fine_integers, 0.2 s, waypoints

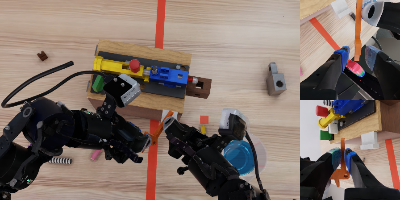R 248 -27 177, 67 55 -50, -15 -56 -81, 5. L 215 19 184, 4 -66 -75, -53 -65 55, 24. Camera 128 1 819, 24 1 -97, 6 -100 0
24790,-2722,17699,-21081,5842,-7264,543,21498,1884,18351,23482,-6513,2993,2403

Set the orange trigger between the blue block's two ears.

24791,-2728,17695,-21063,5827,-7280,0,21712,1507,17955,23473,-6538,3096,2015
